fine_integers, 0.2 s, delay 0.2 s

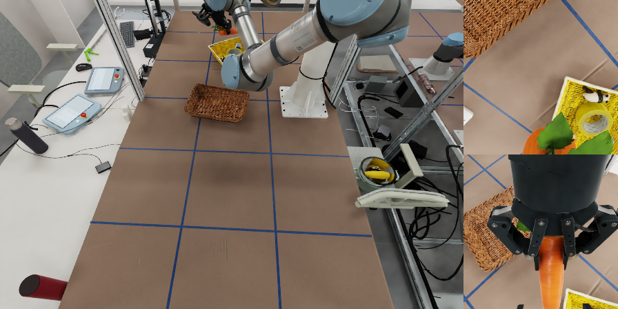R 410 -194 408, 24 24 -94, 70 -71 0, 62. L 455 -151 352, -30 -29 -91, 70 -72 0, 35. Camera 374 1117 1003, 3 -58 -82, -100 -4 -1
40995,-19446,40837,-27451,-11247,-4875,6160,45545,-15134,35174,27062,10980,-6003,3509

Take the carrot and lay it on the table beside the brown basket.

41012,-19528,40932,-27500,-11222,-4865,6121,45713,-14870,35032,27055,10977,-5998,3
